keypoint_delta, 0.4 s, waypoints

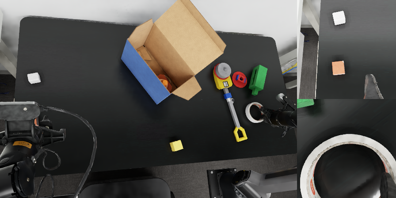R 745 819 165, 13 97 20, 82 1 -57, 11. L -131 581 80, -4 82 56, 100 0 7, 38. Camera 850, 24 94 25, 97 -25 0

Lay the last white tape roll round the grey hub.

R462437528463505456449507472 L500500500504501500495501499
